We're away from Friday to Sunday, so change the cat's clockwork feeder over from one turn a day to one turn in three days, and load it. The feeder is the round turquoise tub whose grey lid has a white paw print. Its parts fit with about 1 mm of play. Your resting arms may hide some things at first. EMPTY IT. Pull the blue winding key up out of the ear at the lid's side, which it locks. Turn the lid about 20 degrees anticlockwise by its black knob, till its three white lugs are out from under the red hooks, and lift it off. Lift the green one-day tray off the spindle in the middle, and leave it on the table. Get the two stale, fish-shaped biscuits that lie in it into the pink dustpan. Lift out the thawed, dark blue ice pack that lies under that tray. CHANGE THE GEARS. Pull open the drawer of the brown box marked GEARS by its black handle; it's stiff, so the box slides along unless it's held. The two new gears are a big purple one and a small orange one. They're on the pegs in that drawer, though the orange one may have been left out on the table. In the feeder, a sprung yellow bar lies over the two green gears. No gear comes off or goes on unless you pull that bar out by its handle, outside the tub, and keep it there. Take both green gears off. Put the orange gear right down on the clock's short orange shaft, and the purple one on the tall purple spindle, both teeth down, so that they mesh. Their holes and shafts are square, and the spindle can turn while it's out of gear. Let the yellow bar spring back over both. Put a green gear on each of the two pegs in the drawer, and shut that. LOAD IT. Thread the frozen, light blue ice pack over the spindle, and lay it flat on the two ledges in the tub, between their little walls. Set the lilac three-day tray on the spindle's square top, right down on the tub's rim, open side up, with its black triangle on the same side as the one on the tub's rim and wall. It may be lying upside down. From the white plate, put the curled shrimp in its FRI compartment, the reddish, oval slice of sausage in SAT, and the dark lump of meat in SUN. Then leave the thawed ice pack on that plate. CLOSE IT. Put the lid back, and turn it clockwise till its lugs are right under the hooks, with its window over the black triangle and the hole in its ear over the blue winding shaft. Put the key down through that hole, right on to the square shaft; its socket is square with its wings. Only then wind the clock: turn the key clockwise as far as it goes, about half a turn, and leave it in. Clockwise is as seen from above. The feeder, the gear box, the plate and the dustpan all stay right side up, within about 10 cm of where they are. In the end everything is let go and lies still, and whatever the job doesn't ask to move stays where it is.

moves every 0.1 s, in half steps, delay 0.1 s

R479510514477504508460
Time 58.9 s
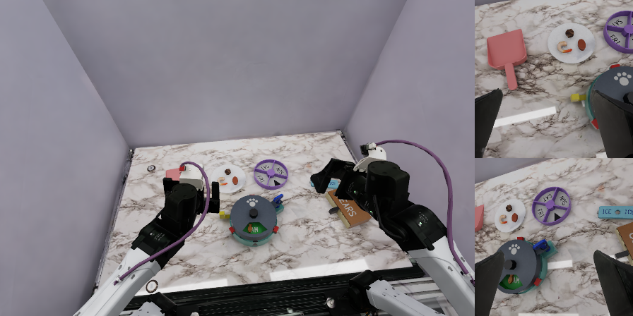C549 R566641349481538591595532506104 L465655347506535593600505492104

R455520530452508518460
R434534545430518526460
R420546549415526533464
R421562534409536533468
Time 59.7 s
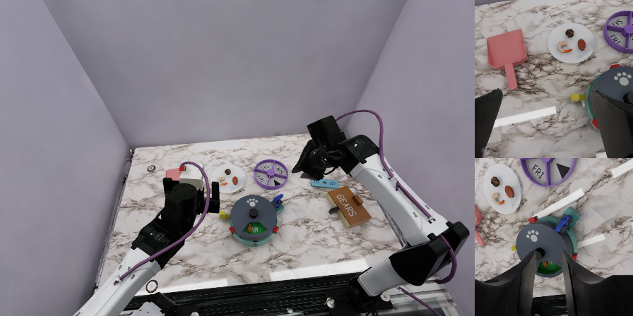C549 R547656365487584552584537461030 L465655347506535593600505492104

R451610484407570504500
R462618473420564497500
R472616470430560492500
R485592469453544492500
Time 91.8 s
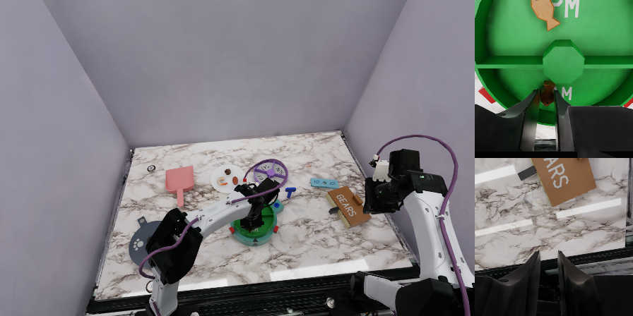C549 R603672338503591541600500492020 L507705340497594533600501505016

L498498500500500500485
L498498500500500500485
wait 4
L498480498
L498460500
L498440500
L500422504
L485400513
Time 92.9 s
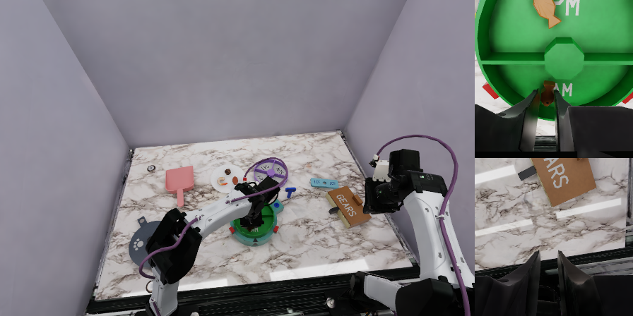C549 R603672338503591541600500492020 L507702340497594533600502505016

L468384517
L437366539
L409356559
L377372574
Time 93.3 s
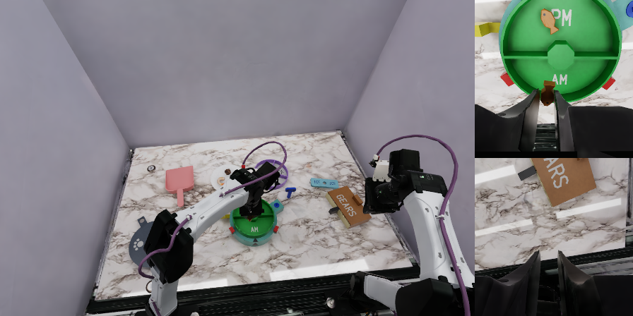C549 R603672338503591541600500492020 L505687345498593536600500507016

L361396579494508503490
L357438580490512505490
L358472584487516507490
L366512591485518507490
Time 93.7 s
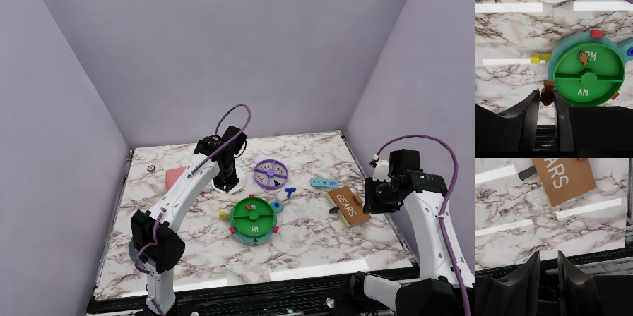C549 R603672338503591541600500492020 L484668362497592540599498512016

L370532595486518505490
L375550598488520501490
L379558600492518499490
L388578597494518498490
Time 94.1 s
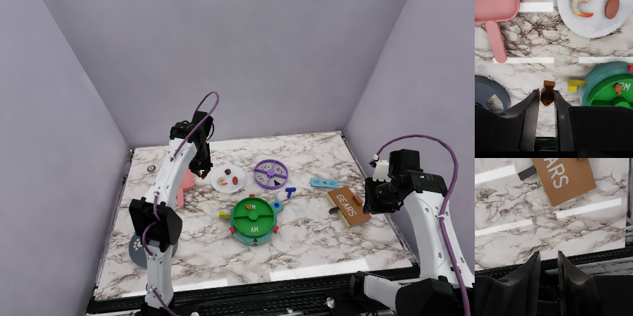C549 R603672338503591541600500492020 L461672378494593536599502512016

L396594596496518498490
L412610591498518496490
L424620590502518494490
L443616578506516495490
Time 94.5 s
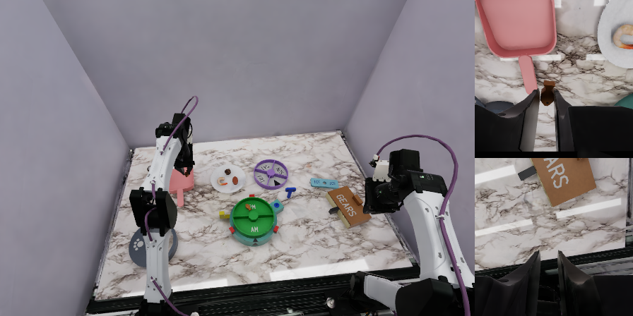C549 R603672338503591541600500492020 L443687390493595531599504510016

L458610567510514495490
L476602552508512495490
L484594547508512495490
L493580540508510495490
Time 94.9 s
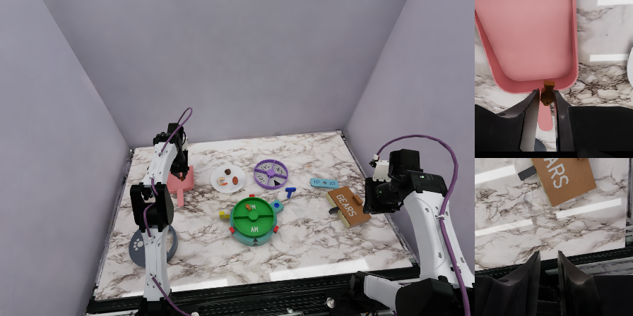C549 R603672338503591541600500492020 L436703396494595531600504508016

L497568530506508495490
L498560520506506495490
L500554520506506495490
L501544516504506494490
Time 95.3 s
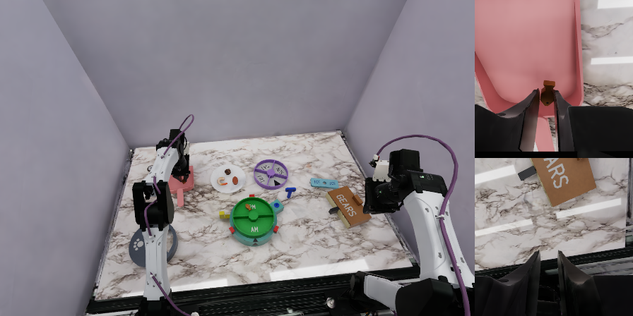C549 R603672338503591541600500492020 L435712399495595532600503507016

L501524516504506494490
L501514516506506495490
L501514512502506494490
L501514508502506494490
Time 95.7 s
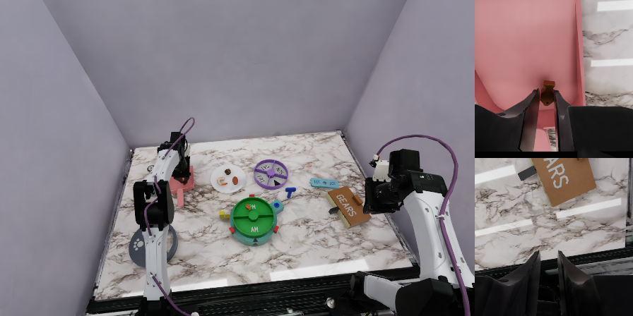C549 R603672338503591541600500492020 L435715400495594533600503507016

L501512506501506494490
L499512506501506494490
L498512504
L500508502
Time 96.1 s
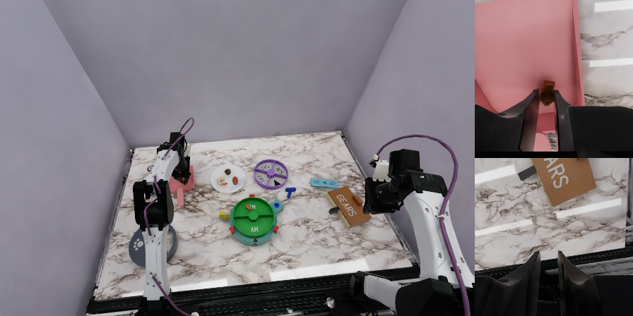C549 R603672338503591541600500492020 L435716400497594534600501505016

hold
L502494504
L502494504
L502494502
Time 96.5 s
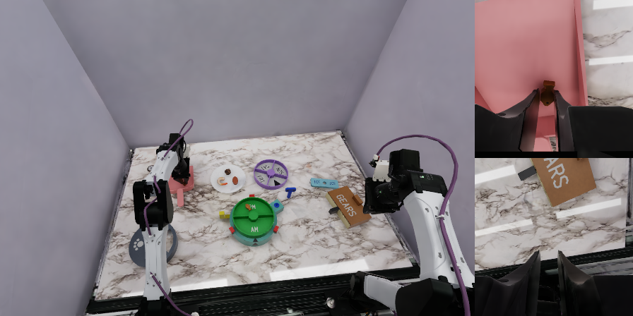C549 R603672338503591541600500492020 L435717400499594533600500504016

L502496502
L502496502
L502496502
L502496502
L502496502
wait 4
L498500500500498502514
L498498500500498502513
L498500500500498500512
hold
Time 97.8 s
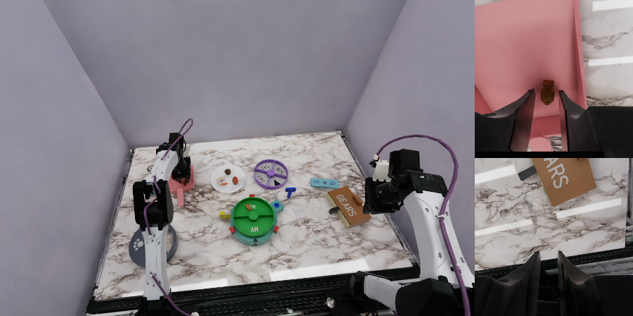C549 R603672338503591541600500492020 L435717401499594534600500504027

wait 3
L500480498
L500460498
L500440496
L501434492
L514432477494496499500
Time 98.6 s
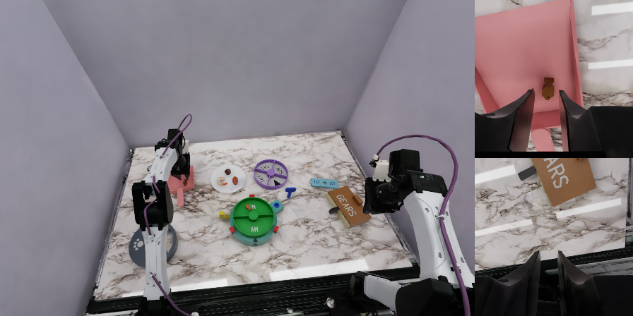C549 R603672338503591541600500492020 L435710403499593537600500504027

L529432464492492499500
L563428441490482499500
L597416426492474499500
L632404411496464500500
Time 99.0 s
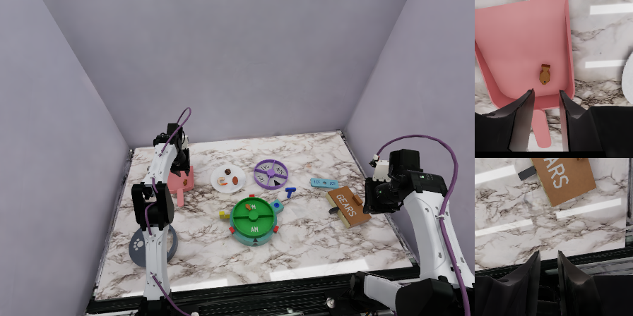C549 R603672338503591541600500492020 L438704400497594534600500508027

L649394404500456500500
L649408400502446500500
L641432397500440502500
L632460391496434504500
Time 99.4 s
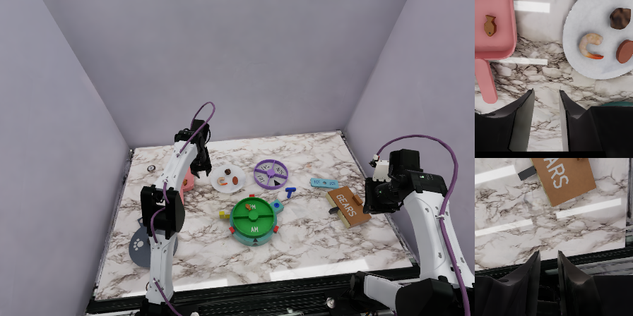C549 R603672338503591541600500492020 L463690389494594534597498522027

L630474390494434503500
L626482388494434503500
L625482392498434504500
L610494407499440506500
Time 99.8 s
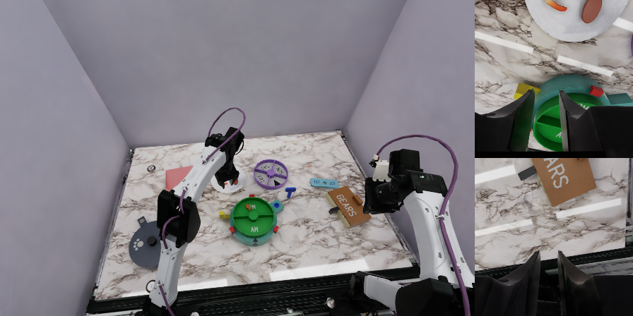C549 R603672338503591541600500492020 L488688374487595529589498545027

L597516418499446508500
L555550438493458509500
L520566457493466513500
L490550479495476512500
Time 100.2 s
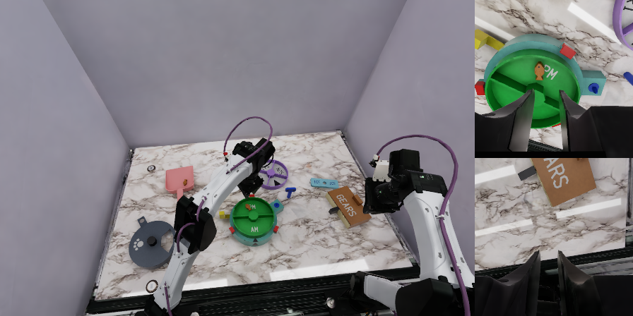C549 R603672338503591541600500492020 L507688363484595527579496561027

L481530492499484512500
L482514500501490510500
L482508500501494510500
L480508500501496510500
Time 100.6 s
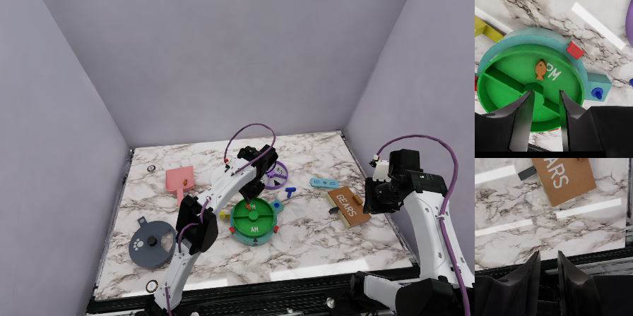C549 R603672338503591541600500492020 L507692361481595524574498567027

L480508498501498510500
L482508497499498508500
L486506495499498506500
L492498497
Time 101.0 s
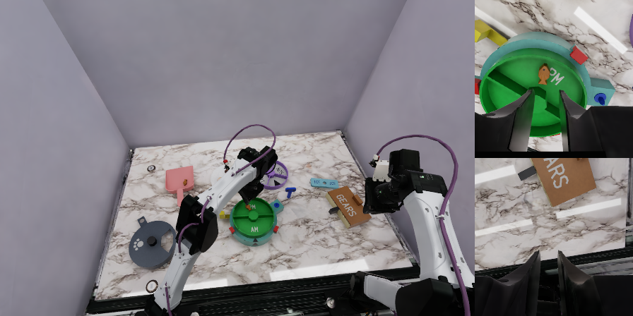C549 R603672338503591541600500492020 L506694361477594524574500568027

L496496498
L498494498
L500494498
L502492500
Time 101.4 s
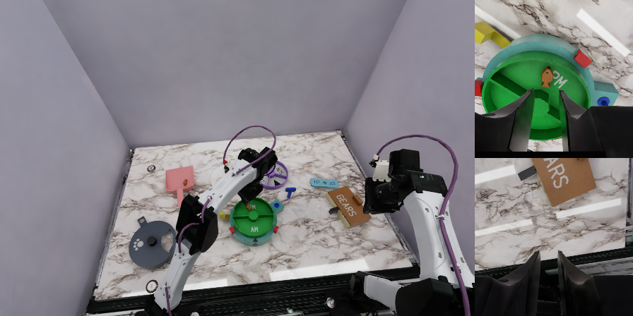C549 R603672338503591541600500492020 L505695361476594524573502568027

L502490500
L502490502
L502490502
L502490500
L504490500
L502490500
L502494500
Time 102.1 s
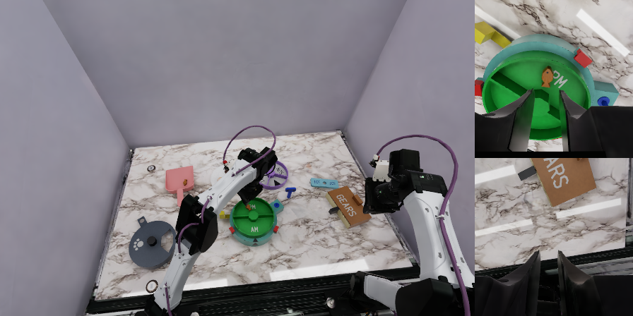C549 R603672338503591541600500492020 L505694361476594524573501568027

L502496500
hold
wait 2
L502514502500516500500
L501528506502530498500
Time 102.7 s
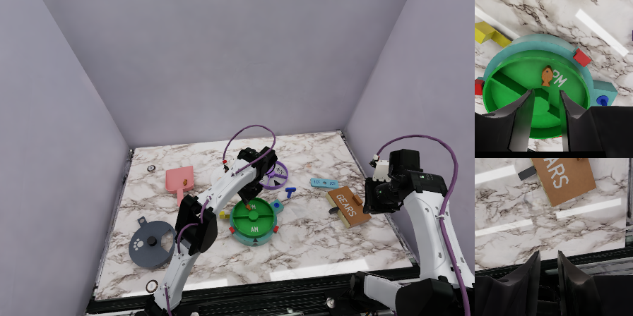C549 R603672338503591541600500492020 L505694361476594525573501568027

L500538504502532498500
L502540504502528498500
L507536511502520496500
L509536511502514496500
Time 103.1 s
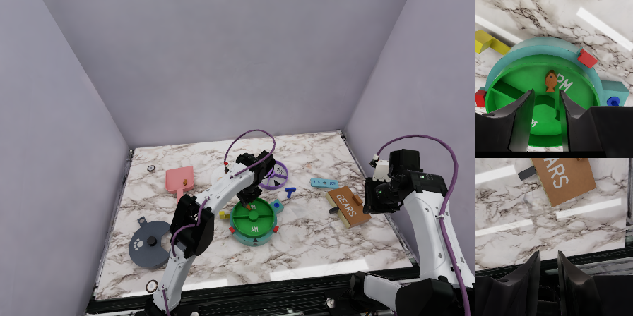C549 R603672338503591541600500492020 L504698360479594528580501560027

L506538504500510498500
L502538500498508500500
L500526498498506500500
L500516500
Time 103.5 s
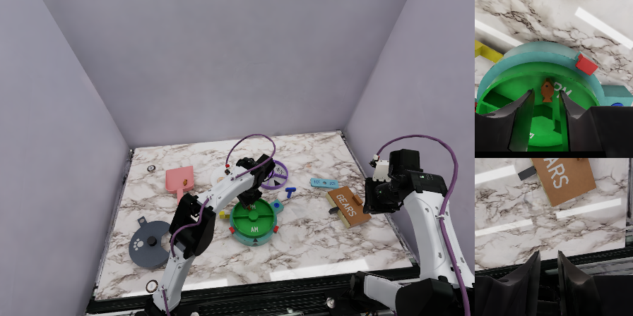C549 R603672338503591541600500492020 L504703361480594529581500558027

L500510498
L498510498
L498510496496504500500
L496510496496504502500
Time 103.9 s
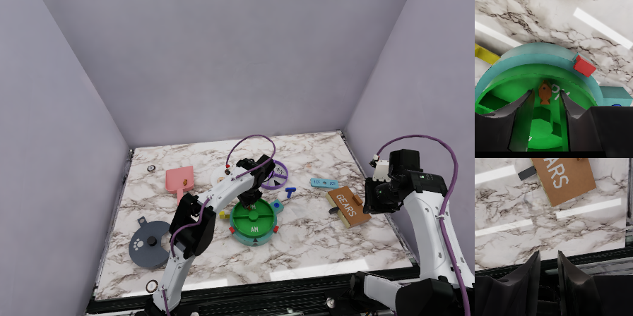C549 R603672338503591541600500492020 L505703362480593530582499558027

L498508496496504500500
L498506496
L498506496
L500502500
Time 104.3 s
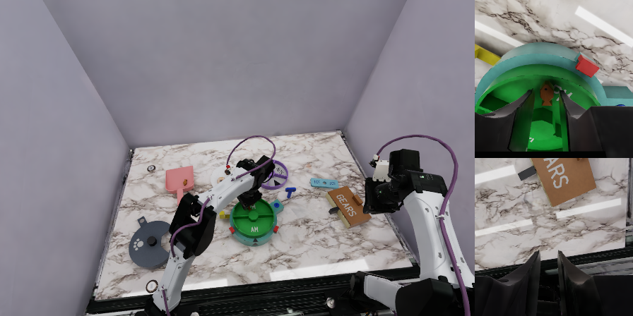C549 R603672338503591541600500492020 L504704361480594529583500556027

hold
L502496504
L502494502
L502496502
L502496502
L502496502
L502496502
L502496502
L502496502502500500472
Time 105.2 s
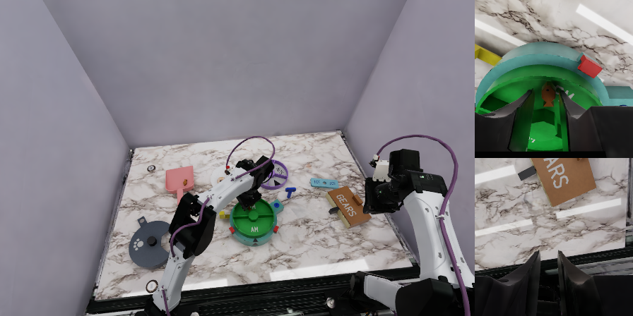C549 R603672338503591541600500492020 L504705361481594528583500556027

L502496502502500500472
L502496502500500500482
L502498502500500500486
L502498500500500500486
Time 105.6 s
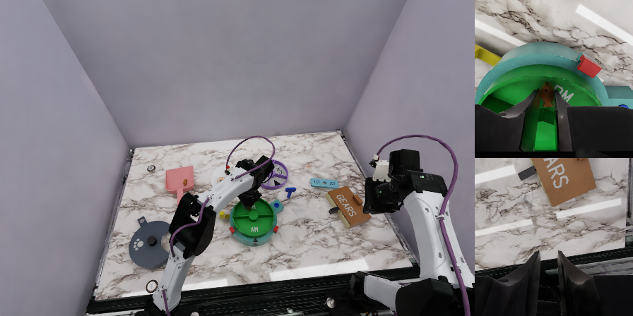C549 R603672338503591541600500492020 L504704361481594529583500556015

L498504498498500502486
L496506496
L496506496
L496506496
L496506496
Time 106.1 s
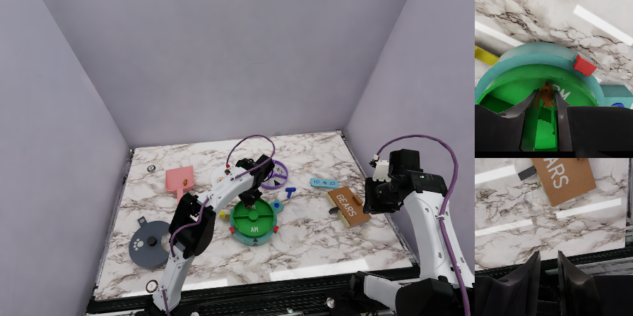C549 R603672338503591541600500492020 L505704361482594529583499556015

L498506496
L498506498
L498506498
L500506498
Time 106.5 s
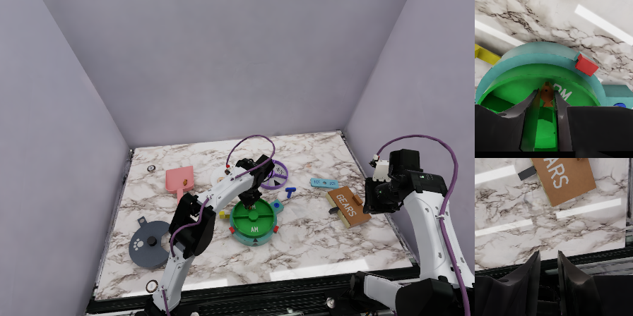C549 R603672338503591541600500492020 L504704361481594528583500556015

L500504500
L500504500
L500504500
L500504500
L500504500
L500504500
L500504500
L500484500
L500466500
L498448502
L492442501
L459444507498504504490
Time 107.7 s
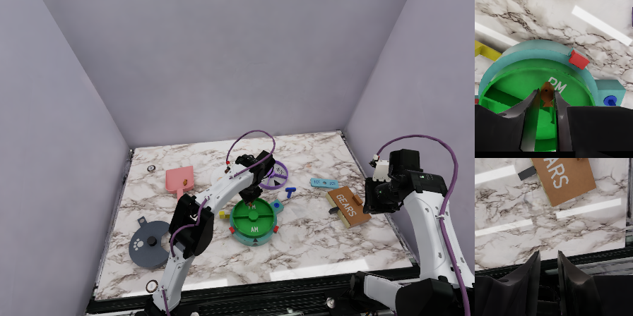C549 R603672338503591541600500492020 L505697362483594530583497556015

L428448516496508506490
L385456534494516505490
L359448552498522504490
L344446565502530500490
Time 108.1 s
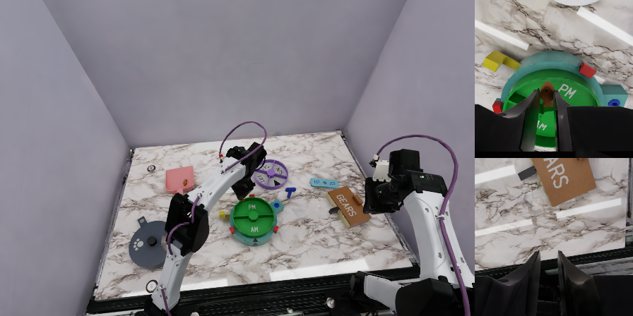C549 R603672338503591541600500492020 L495693366480594528584501555015

L340452569504538498490
L344472571504544498490
L347494574504548498490
L351512576504550498490
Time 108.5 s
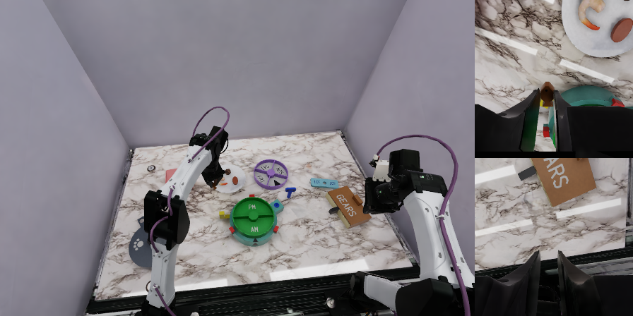C549 R603672338503591541600500492020 L468688377483594528588502547015

L355526580504550498490
L363546583504550498490
L370564587504548498490
L389578579504544498490
